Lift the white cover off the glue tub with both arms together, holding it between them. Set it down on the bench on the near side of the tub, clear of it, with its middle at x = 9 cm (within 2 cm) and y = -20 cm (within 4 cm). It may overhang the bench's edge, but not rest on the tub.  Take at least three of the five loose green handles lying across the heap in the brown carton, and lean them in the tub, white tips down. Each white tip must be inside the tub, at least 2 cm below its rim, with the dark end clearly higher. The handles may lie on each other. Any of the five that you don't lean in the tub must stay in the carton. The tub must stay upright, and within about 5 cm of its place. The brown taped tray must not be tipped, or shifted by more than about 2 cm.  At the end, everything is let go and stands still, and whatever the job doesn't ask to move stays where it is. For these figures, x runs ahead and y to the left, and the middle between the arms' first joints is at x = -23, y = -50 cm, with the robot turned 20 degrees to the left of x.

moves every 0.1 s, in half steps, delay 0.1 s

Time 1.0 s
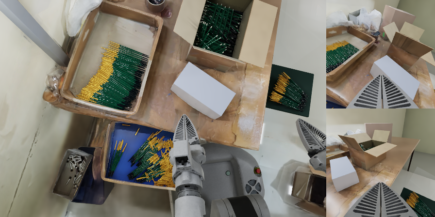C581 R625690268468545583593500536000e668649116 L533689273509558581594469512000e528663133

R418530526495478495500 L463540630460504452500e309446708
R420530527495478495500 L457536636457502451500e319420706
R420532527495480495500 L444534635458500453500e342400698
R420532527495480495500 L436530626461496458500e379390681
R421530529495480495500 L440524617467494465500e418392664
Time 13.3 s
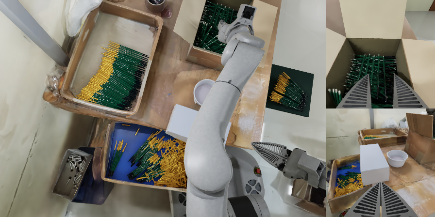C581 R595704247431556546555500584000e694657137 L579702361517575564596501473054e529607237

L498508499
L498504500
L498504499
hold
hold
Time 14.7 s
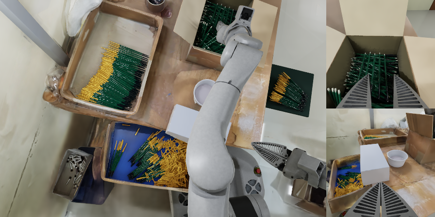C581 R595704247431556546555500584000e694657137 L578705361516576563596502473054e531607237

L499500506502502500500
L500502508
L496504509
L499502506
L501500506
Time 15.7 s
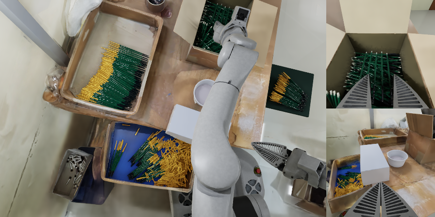C581 R595704247431556546555500584000e694657137 L576708363517575564596502472054e534607238

L500500500
L500500500
hold
hold
L500504500
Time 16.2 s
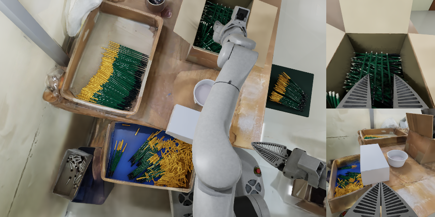C581 R595704247431556546555500584000e694657137 L576708364517575564596502472054e534608238

L500506500
L500504500500500500495
L500504500500500500495
L500504498500500500494
L499504496500500500494
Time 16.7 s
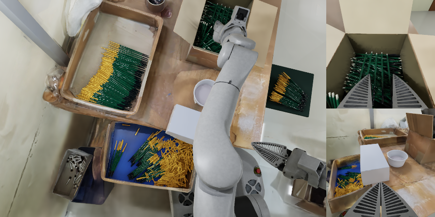C581 R595704247431556546555500584000e694657137 L576708364517575564596502472049e535608238

L499504496500500500494
L499506496498500500494
L499506496498500500494
L499504496498500500494
L499506496498500500494
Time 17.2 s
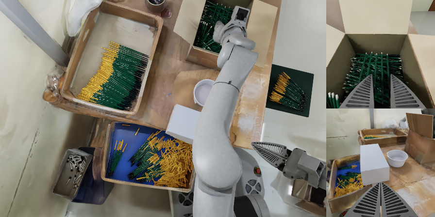C581 R595704247431556546555500584000e694657137 L577708364517574565596502472037e534608238

L499506496498500500494
L499506496498500500494
L499504496498500500494
L499504496498500500494
L499506494498500500494
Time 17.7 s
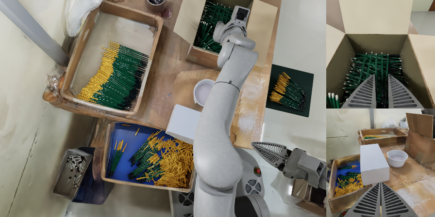C581 R595704247431556546555500584000e694657137 L576708364517574565596502472026e535608238

L499506494498500500494
L499506494498500500494
L499506494498500500494
L499506494498500500494
L499506494498500500494
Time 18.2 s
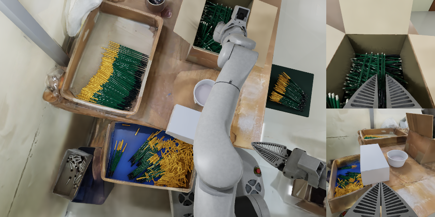C581 R595704247431556546555500584000e694657137 L577708364517574565596502472014e535608238

L499506494498500500495
L499506496498500500495
L499506496500500500495
L499504496500500500495
L499474496500500500507
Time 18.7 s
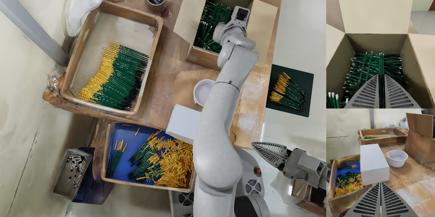C581 R595704247431556546555500584000e694657137 L576708364517574565596503472011e533607238

L499444496
L498408490
L496386482
L495426489
L496474501
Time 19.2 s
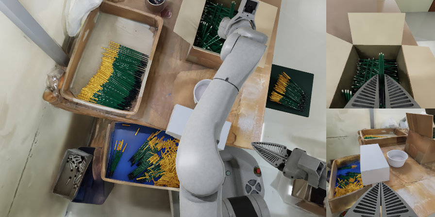C581 R595704247431556546555500584000e694657137 L575691360516575564596503472011e524603236

L500494502
L504494501
L504494501
L505494503
L503496503
L502496501
L504498501
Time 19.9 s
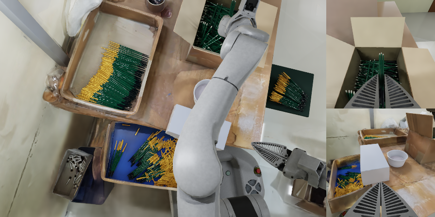C581 R595704247431556546555500584000e694657137 L575690360516575564596503472011e523602236

hold
hold
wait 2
L496478493
L493456481
L486432468
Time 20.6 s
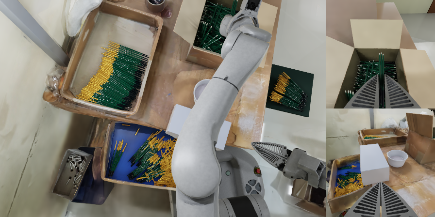C581 R595704247431556546555500584000e694657137 L576686359517574565596502472011e520601234

L482416461
L475408446
L469406431
L464434418499518502500
L462462410499534504500e420482439
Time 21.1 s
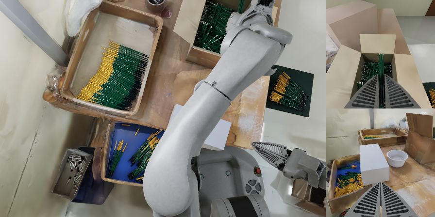C581 R595704247431556546555500584000e694657137 L573663344522574563594500467011e505597226

L447482400499538504500
L447496391497540505500
L442508386497540505500
L444504386499540504500
L444504388499540502500
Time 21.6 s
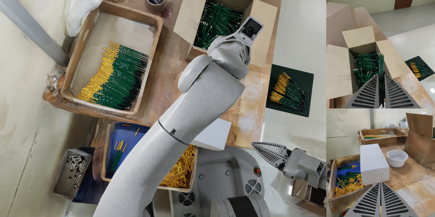C581 R595704247431556546555500584000e694657137 L564660317543575550575501434011e487592206

L449500389499540502500
L451498397500538502500
L454502402500540502500
L461528425496532509500
L471550447494524516500
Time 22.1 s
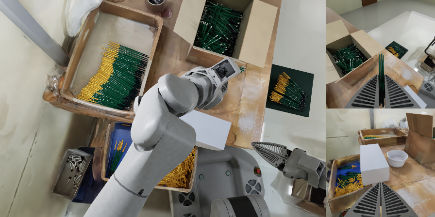C581 R595704247431556546555500584000e694657137 L554663291555578530547501412011e480587192

L489582478488516528500
L499606504486508534500
L509616519484504537500e547544610
L509618522484504537500e563544617
L515616513481504531500
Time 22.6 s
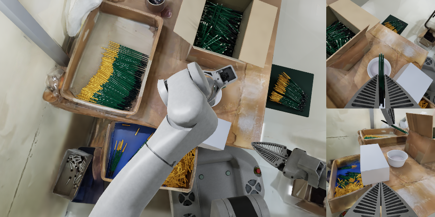C581 R595704247431556546555500584000e694657137 L551689291531594515539502408011e487592206

L512598516484504528500
L509576519494502516500
L509566510
L499562504
L498556500
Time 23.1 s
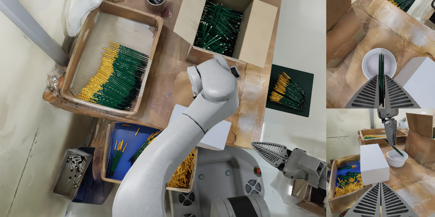C581 R595704247431556546555500584000e694657137 L553709293520598508538500407011e498599220

L496544501
L496534499
L496524499
L496520501
L496512501
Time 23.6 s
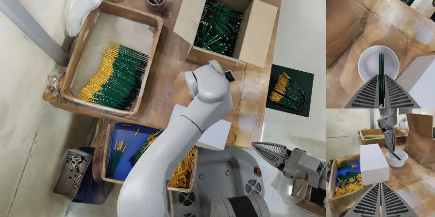C581 R595704247431556546555500584000e694657137 L553716293520598508538499407011e499603221

L496506501
L494504501
L494504501
L496504501
L496502501
hold
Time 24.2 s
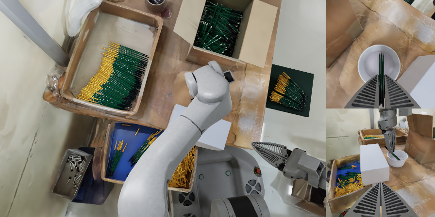C581 R595704247431556546555500584000e694657137 L553717293520598508538500407011e499604221

hold
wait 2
L500500500500500502525
L500500500500500502525
L500500500500500500514
hold
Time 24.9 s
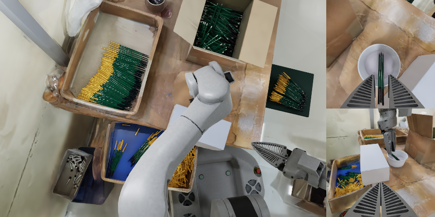C581 R595704247431556546555500584000e694657137 L553717293519598508538500407034e499603221

hold
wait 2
L500460500
L500420500
L499398502
L500396502
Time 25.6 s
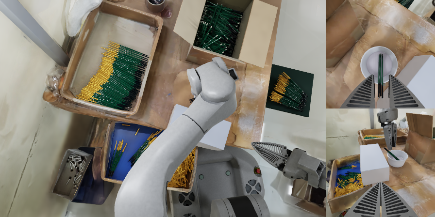C581 R595704247431556546555500584000e694657137 L553705293519598508537500407035e498599221

L500438502
L502478500
L503498495
L502500493
L502500493
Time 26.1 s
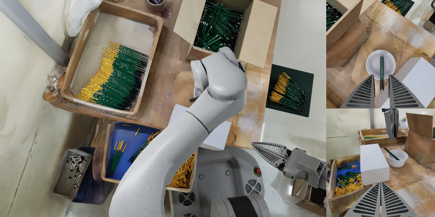C581 R595704247431556546555500584000e694657137 L552697294519598509537501407035e497593220

L503500495
L501500496
hold
hold
hold
hold
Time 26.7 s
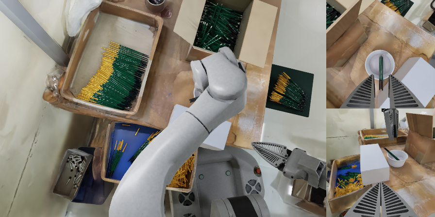C581 R595704247431556546555500584000e694657137 L553697293519598508537500407035e497593220

hold
hold
hold
hold
hold
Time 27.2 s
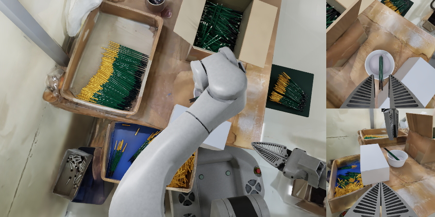C581 R595704247431556546555500584000e694657137 L553697293519598508537500407035e497593220

hold
hold
hold
hold
hold
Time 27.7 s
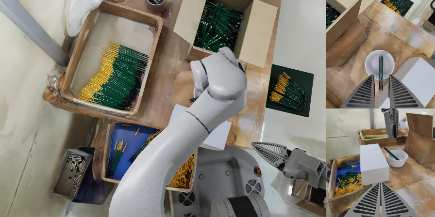C581 R595704247431556546555500584000e694657137 L553697293519598508537500407035e497593220

done
